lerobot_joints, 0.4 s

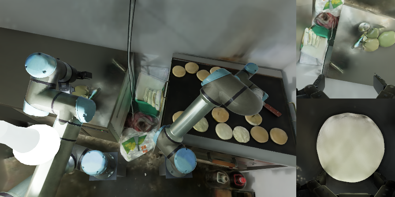R joints 37 -50 87 -127 -90 -184, 522 -693 3, 0 0 -100, -74 -67 0, 88. L joints 72 -126 112 -103 -82 -16, 375 294 434, 47 1 -88, -2 100 0, 88. Camera -84 -20 1094, 46 -3 -89, -2 -100 2
{"right_j1.pos": 37.1, "right_j2.pos": -49.9, "right_j3.pos": 87.0, "right_j4.pos": -127.5, "right_j5.pos": -89.7, "right_j6.pos": -184.1, "right_grip.pos": 100, "left_j1.pos": 72.5, "left_j2.pos": -126.2, "left_j3.pos": 111.6, "left_j4.pos": -102.8, "left_j5.pos": -81.7, "left_j6.pos": -15.8, "left_grip.pos": 100}

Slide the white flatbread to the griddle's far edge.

{"right_j1.pos": 37.5, "right_j2.pos": -46.6, "right_j3.pos": 80.9, "right_j4.pos": -124.5, "right_j5.pos": -89.8, "right_j6.pos": -179.4, "right_grip.pos": 100, "left_j1.pos": 72.5, "left_j2.pos": -126.2, "left_j3.pos": 111.6, "left_j4.pos": -102.8, "left_j5.pos": -81.7, "left_j6.pos": -15.8, "left_grip.pos": 100}
